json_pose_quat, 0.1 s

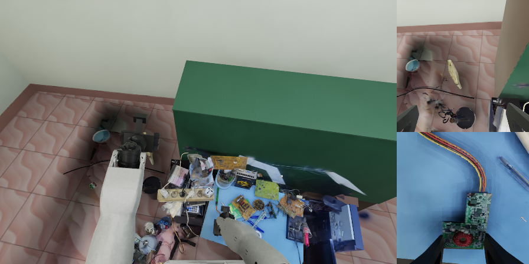R 312 -59 22, -2 0 -100, -14 -99 1, 41. L 591 282 502, 78 7 -62, -3 -99 -16, 89. Base. Camera 158 59 1149, 57 1 -82, 0 -100 -1
{"right": {"position": [0.312, -0.059, 0.022], "rotation": [0.002, 0.998, -0.070, -0.008], "gripper": 0.041}, "left": {"position": [0.591, 0.282, 0.502], "rotation": [0.065, -0.900, 0.050, -0.428], "gripper": 0.089}, "base": [0.000, 0.000, 0.000]}

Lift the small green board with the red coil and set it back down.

{"right": {"position": [0.312, -0.059, 0.017], "gripper": 0.034}}
